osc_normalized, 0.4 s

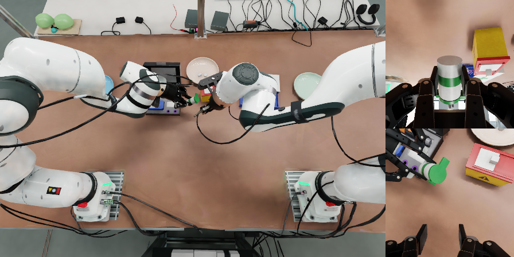R 340 -29 187, 16 22 -96, 48 -87 -12, 50. L 416 67 130, -2 -69 -72, 100 -2 0, 34. Camera -11 32 940, 33 2 -95, -1 -100 -3

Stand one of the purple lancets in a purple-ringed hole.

[0.053, 0.098, -0.202, 0.062, -0.161, 0.271, -0.13, 0.115, 0.238, -0.091, 0.364, -0.012, -0.016, 1.00]
